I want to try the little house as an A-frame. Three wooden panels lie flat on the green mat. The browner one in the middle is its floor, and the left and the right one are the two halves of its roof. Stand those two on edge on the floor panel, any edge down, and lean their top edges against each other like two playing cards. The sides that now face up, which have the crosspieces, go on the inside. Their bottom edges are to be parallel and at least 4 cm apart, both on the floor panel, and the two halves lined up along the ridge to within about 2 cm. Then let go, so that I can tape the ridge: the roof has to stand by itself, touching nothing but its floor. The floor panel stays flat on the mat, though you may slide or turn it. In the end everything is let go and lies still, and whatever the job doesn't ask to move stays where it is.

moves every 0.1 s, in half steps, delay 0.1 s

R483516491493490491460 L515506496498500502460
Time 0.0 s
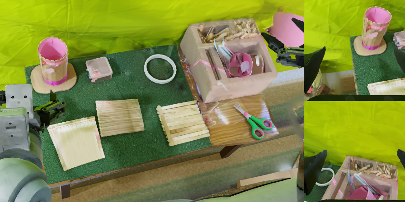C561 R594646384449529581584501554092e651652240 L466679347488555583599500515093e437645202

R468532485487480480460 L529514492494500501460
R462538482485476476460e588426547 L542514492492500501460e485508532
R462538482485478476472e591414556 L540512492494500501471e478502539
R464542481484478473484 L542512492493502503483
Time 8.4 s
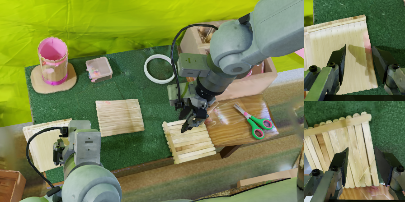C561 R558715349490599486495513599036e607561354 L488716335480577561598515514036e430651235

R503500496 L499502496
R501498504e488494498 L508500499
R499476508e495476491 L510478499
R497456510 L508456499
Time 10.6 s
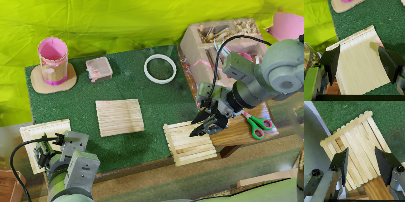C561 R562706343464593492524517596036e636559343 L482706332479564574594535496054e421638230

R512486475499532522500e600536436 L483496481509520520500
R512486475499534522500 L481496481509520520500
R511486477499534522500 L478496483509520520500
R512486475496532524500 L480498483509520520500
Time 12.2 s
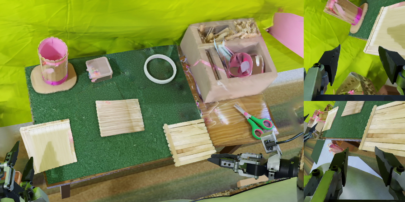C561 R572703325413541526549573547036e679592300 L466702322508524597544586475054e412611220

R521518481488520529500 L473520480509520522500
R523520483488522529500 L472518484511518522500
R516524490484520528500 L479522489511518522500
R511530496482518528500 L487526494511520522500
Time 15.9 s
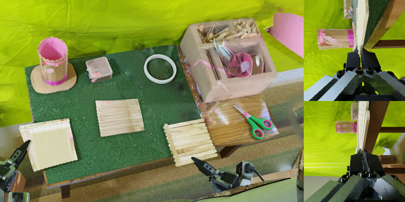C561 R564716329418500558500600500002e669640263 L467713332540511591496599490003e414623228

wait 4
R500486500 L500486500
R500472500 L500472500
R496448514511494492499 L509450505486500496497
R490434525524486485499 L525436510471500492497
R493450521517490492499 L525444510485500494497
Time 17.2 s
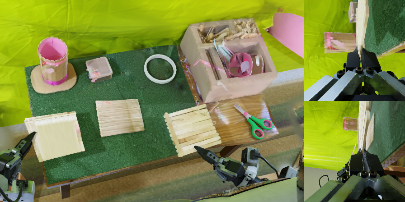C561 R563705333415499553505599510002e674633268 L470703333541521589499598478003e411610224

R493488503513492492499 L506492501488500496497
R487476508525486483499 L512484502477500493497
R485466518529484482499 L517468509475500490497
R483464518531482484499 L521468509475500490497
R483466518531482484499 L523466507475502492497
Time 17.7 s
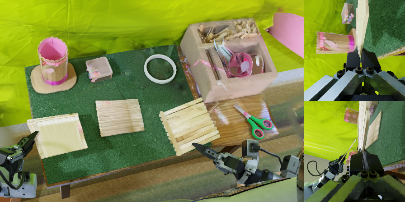C561 R560701334410501544514595527002e676629273 L472701333541534584504592461004e411604221

R485466518531484484499 L521468507475502492497
R483466518531484484499 L521468511477500491497
R481468517529484482499 L521470509477500493497
R481472521529484482499 L523474507477502493497
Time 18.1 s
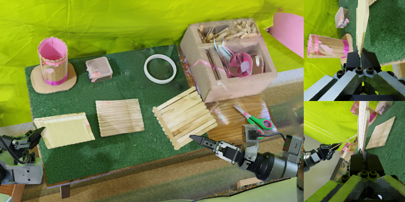C561 R557696336406505533521585549002e677624280 L476697334544548576509582443004e411598219

R478474525531482484499 L525476510475502492497
R477480531531482484499e498500516 L525482510475500492497
R477484533531484484499 L527482512477500493497
R474486537531486484499 L531488511475500492497
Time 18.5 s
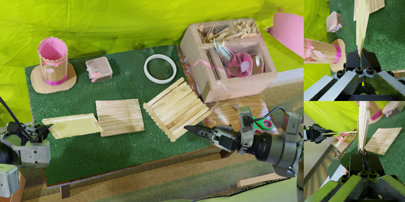C561 R553692341403512522524569568002e678622285 L481695334547560565514568427004e411598219

R472490536529484484499 L529488512477500493497
R472488536529484484499 L530488513477502491497
R472490536531484484499 L529490512475500492497
R471490534531482484499 L522490515477500495497
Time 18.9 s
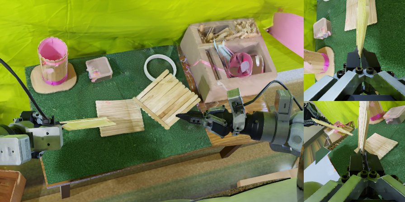C561 R547692347403521514522550584002e676624289 L487694335552569551517550415004e410603224

R472490536529484484499 L524490514477500493497
R474490539529484484499 L522492513475498492497
R473490534531484484499 L522494513475500492497
R471488534530484486499 L522494515475500492497
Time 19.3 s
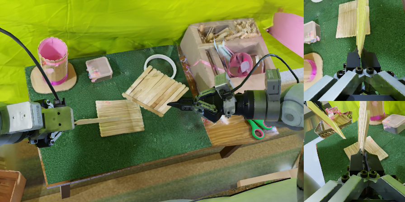C561 R542691354405531507516528595002e673628294 L494693336556574537519531407004e410609233

R471490534529484484499 L522494515475498494497
R471490532529482484499 L522494515475498494497
R469490530529482484499 L522494513475500492497
R470500526529484484499 L522502515475498492497e512536552
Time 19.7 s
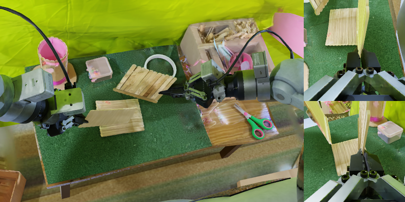C561 R537690360409542503506505600002e669632300 L500692337560577521520511403004e411616244

R471506520529482484499 L522510517475498492497e516538555
R471516504526482486499 L522522517475498492497
R476522498522486487499 L515528518479498495497
R481520493516490490499 L510526514484498496497
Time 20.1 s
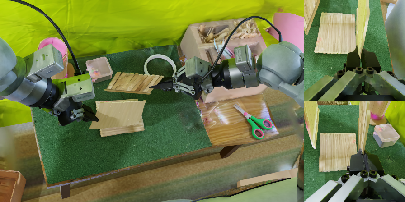C561 R532694363415552502493485599002e665636306 L505694339564576507521491403004e414623256

R484514496513492494499e487518504 L506522511488498496497
R486514496511494496499e488516500 L504518511490498499497
R489512492507494495499 L505516509490500499497
R491512493507494495499 L503512508492500499497
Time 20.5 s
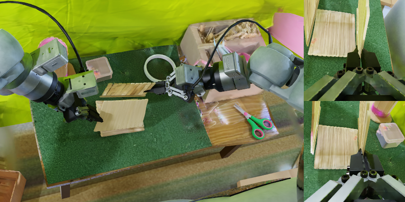C561 R529697362418557503487476596002e662639307 L508699340566575500521482404004e417626262

R491510495507496497499 L501514508494498499497e503494521
R491510495507496497499 L503512507494498497497e503492521
R491510495508496497499 L503514507494500499497
R492504497506496499499 L501510506
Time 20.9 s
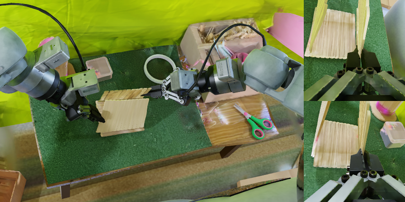C561 R528700361420559503483472594002e661640308 L509701341567574497521477405004e418626266

R496500497 L499504504
L495500503
L498500502
hold
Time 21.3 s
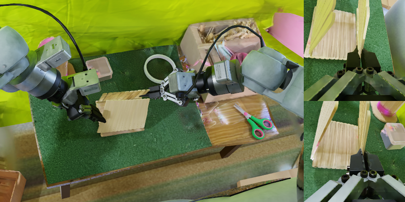C561 R527701361420559503482470594002e661640308 L509702342567574496520476405004e418627267

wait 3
R501504496 L497504506
R501508492 L497508510
R501508492 L499506508
R501508492498502500499 L501506508
R501508494 L499508508498500498497
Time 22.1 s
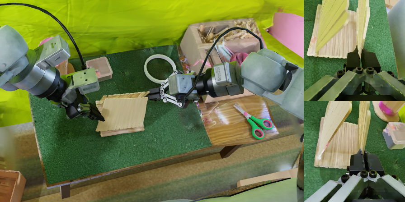C561 R527702360420559503482470594002e661641308 L508703343567574496521476405004e419627268

R501512494 L499510504
R500512498 L500510502e499492506
R500512498 L504510499e497490506
R500512500 L502510500
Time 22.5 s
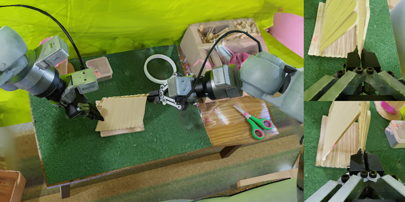C561 R527703360420559503482471594002e661641307 L508705344568574496521475405004e419627269

R500512498 L502510500
R500500500 L500500500
R500500500500500500499 L500500500
hold
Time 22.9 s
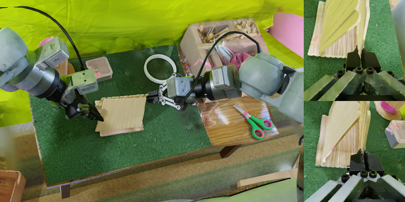C561 R527704360419559503482470594002e661641307 L508706344568574496521475405004e419627270

hold
hold
hold
L502504500
L502506500
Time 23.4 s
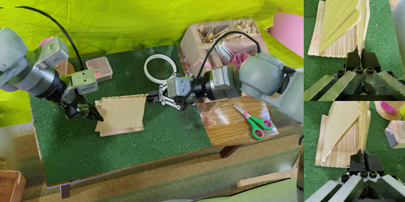C561 R527704360419559503482470594002e661641307 L508706344568573496521475405004e419627270

L500510498
L500500500
hold
hold
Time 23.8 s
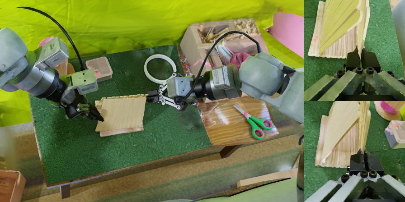C561 R527704360419559503482470594002e661641307 L508707344568573496520475405004e419627270

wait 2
R500500500500500500518 L500502500500500500516
R500500500500500500518 L500502500500500500516
R500500500500500500515 L500500500500500500513
R500500500500500500505 L500500500500500500505
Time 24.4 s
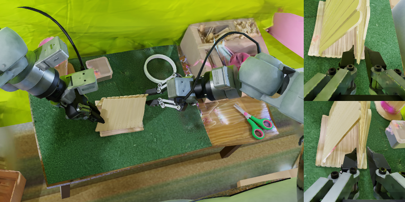C561 R527704360419559503482470594014e661641307 L508706344568573495521475405014e419627270

hold
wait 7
R516488500 L488486500
R533476499 L473472502
R543460496 L464452501
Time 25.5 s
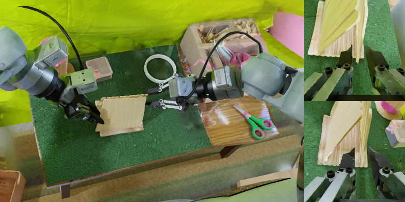C561 R529703359419559503482471594019e662639306 L507705344568573495520475405018e419626270

R546450491 L464442499
R551436485 L463428492
R556426480 L461418488
R532452487 L477446493
